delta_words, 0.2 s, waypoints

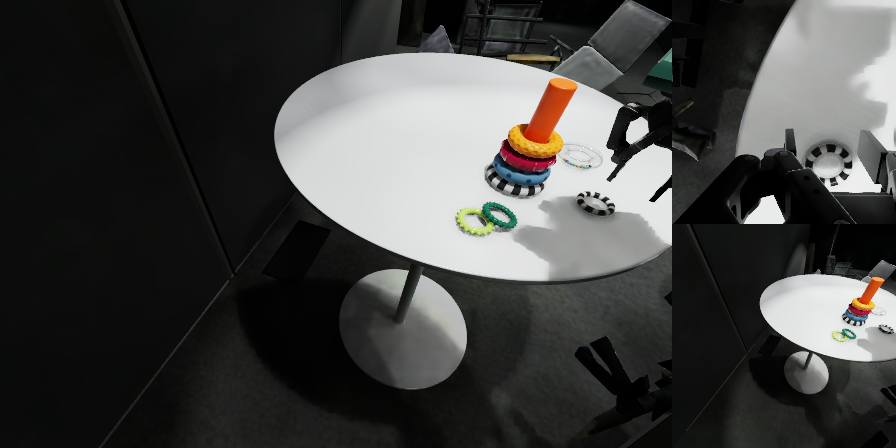R 424 295 353, 0 100 1, -64 -1 77, 50. Camera 408, 0 73 68, 100 0 0

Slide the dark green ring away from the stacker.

R left 33 down 5 near 18 cw 6 tipleft 1 close 1
